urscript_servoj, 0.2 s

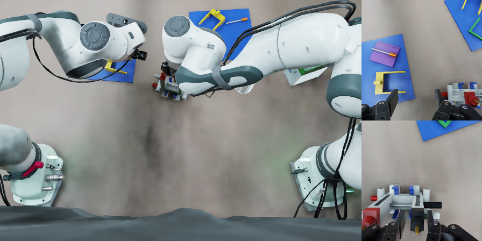R joints 55 22 7 -114 -6 134 79, 295 -4 125, 1 -3 -100, -26 -97 3, 37. L joints -7 -12 -43 -151 15 161 -46, 359 168 198, 37 -11 -92, -30 -95 0, 62. Camera -172 1 1146, 29 0 -96, 1 -100 1
servoj([0.9557, 0.3817, 0.1190, -1.9909, -0.1066, 2.3348, 1.3750]) # right
rq_move(149) # right
servoj([-0.1221, -0.2018, -0.7423, -2.6336, 0.2595, 2.8095, -0.7964]) # left
rq_move(77) # left

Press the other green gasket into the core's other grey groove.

servoj([0.9578, 0.3764, 0.1211, -1.9994, -0.1077, 2.3337, 1.3769]) # right
rq_move(148) # right
rq_move(76) # left
